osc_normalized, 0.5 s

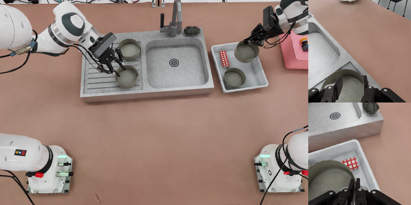R 597 -449 132, 11 59 -80, 98 -19 0, 8. L 389 194 185, -43 -58 -69, -80 60 0, 41. Camera -99 33 1037, 36 1 -93, 0 -100 -1

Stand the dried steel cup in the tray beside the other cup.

[0.007, -0.007, -0.004, 0.008, 0.000, 0.005, 0.99, 0.010, 0.111, -0.042, -0.006, 0.006, -0.012, 0.08]
